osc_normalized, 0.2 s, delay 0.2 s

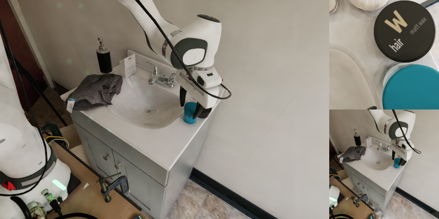R 471 -251 68, -3 -1 -100, -46 -89 2, 80. Camera -31 -419 548, 63 35 -69, 54 -84 7

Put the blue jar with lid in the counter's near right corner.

[-0.002, 0.000, -0.001, 0.003, 0.002, -0.004, -1.00]
